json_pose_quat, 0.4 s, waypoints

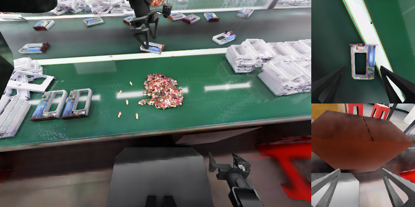R 243 -284 -255, 86 -9 -51, -2 -99 15, 99. L 666 49 31, -10 -24 -97, -94 35 2, 85. Base. Camera 219 25 265, 50 0 -87, 0 -100 0
{"right": {"position": [0.243, -0.284, -0.255], "rotation": [0.070, 0.867, 0.027, 0.493], "gripper": 0.099}, "left": {"position": [0.666, 0.049, 0.031], "rotation": [0.111, 0.568, -0.813, 0.067], "gripper": 0.085}, "base": [0.000, 0.000, 0.000]}

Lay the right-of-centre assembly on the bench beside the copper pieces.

{"left": {"position": [0.667, 0.050, 0.024], "rotation": [0.117, 0.570, -0.811, 0.063], "gripper": 0.086}}
